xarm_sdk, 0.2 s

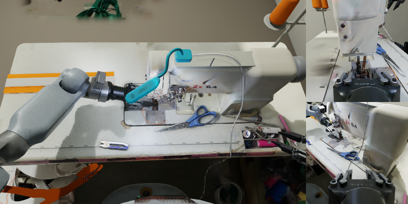R 241 -375 167, 58 53 -62, 67 -74 0, 36. L 438 -34 23, -5 -94 -35, -100 6 0, 33. Camera 99 26 756, 41 -6 -91, -5 -100 5
right.set_servo_cartesian([241.2, -375.2, 167.4, -179.9, -51.9, 42.0])
right.set_gripper_position(298)
left.set_servo_cartesian([438.5, -34.5, 22.8, -179.6, -69.8, -93.7])
left.set_gripper_position(273)

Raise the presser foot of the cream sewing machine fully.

right.set_servo_cartesian([241.2, -375.3, 167.3, -180.0, -51.9, 42.0])
right.set_gripper_position(303)
left.set_servo_cartesian([438.5, -34.4, 26.7, -179.2, -70.1, -94.0])
left.set_gripper_position(199)
